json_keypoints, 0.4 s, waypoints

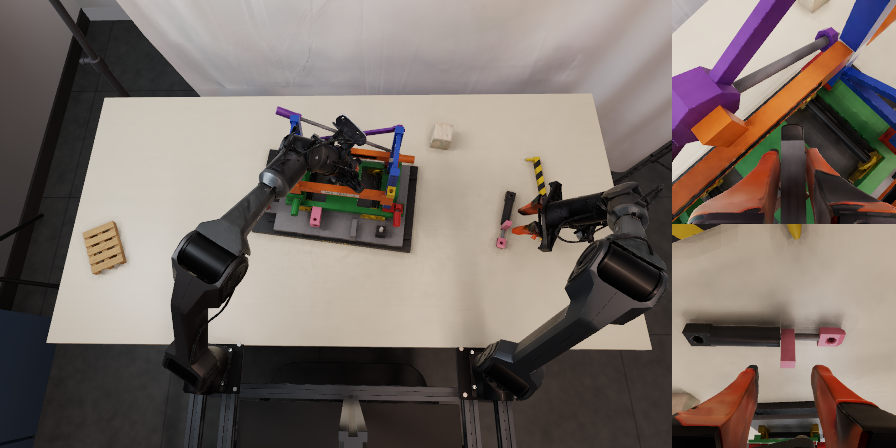R 331 -410 71, 14 48 -87, -96 29 0, 41. L 437 -3 144, 33 -39 -86, -77 -64 0, 16. Camera 2 -3 980, 33 3 -94, 2 -100 -3
{"right": {"points": [313.4, -467.4, 175.2, 359.8, -419.3, 71.0, 301.5, -401.4, 71.1]}, "left": {"points": [397.0, 44.0, 246.9, 422.9, -14.4, 143.7, 450.4, 8.7, 143.8]}}

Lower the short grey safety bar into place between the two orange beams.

{"right": {"points": [313.5, -467.4, 175.2, 359.7, -419.2, 71.0, 301.7, -401.4, 71.1]}, "left": {"points": [397.7, 44.7, 249.8, 429.2, -9.4, 146.9, 444.5, 3.4, 146.8]}}
